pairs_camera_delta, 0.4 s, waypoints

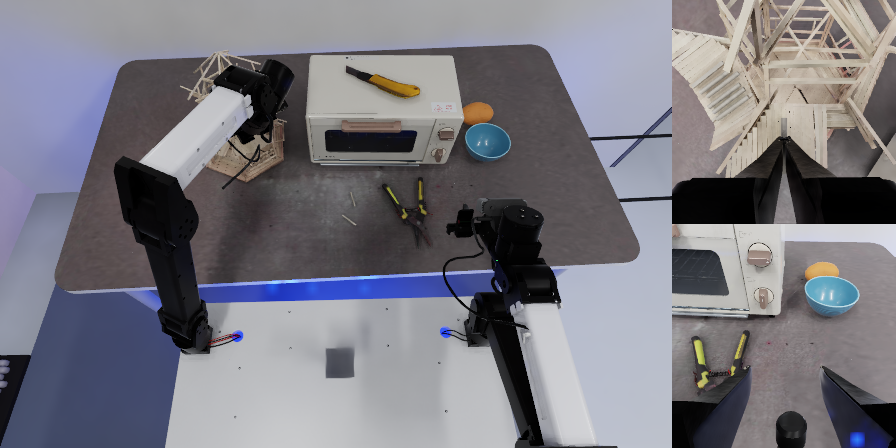R 304 -35 810, -2 -55 83, 100 -2 0, 55. L -199 -209 859, -35 -1 94, 80 -53 29, 3. Camera 847, -1 -47 -88

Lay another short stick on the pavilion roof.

R: position x=+1 y=+0 z=+0 rotation rx=+0.0 ry=+0.2 rz=+0.0 grip=+1 | L: position x=-7 y=+6 z=+26 rotation rx=+0.4 ry=+0.4 rz=-1.0 grip=-3
